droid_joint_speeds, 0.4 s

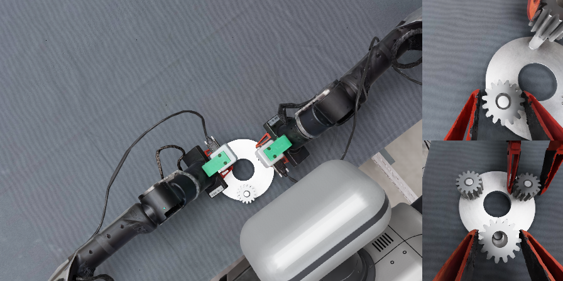R joints 3 133 -37 -46 -55 9, 229 -65 61, 2 64 -77, 100 -2 1, 42. L joints -4 144 -55 38 49 2, 280 21 25, -1 -65 -76, -100 2 -1, 46. Camera 265 63 1344, 5 -4 -100, -62 -79 0

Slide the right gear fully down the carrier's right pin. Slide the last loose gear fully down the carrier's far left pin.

[-0.06, 0.01, -0.07, -0.02, 0.06, -0.05, 0.69, 0.01, 0.00, 0.00, 0.02, -0.01, 0.00, 0.35]
